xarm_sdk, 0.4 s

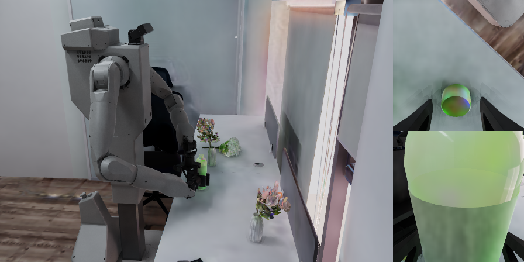R 430 -20 86, 22 97 -5, 98 -22 0, 82. L 356 52 20, 0 0 -100, -64 77 0, 50. Camera 571 -1757 980, -9 93 -34, 100 10 0
right.set_servo_cartesian([429.8, -19.8, 86.2, 177.9, -87.2, 79.5])
right.set_gripper_position(776)
left.set_servo_cartesian([355.7, 51.6, 19.8, -179.8, 0.0, -140.2])
left.set_gripper_position(470)

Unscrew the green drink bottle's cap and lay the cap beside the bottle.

right.set_servo_cartesian([425.2, -37.7, 87.8, 177.9, -87.2, 79.5])
right.set_gripper_position(796)
left.set_servo_cartesian([354.8, 51.2, 39.4, -179.9, -0.1, -140.3])
left.set_gripper_position(490)
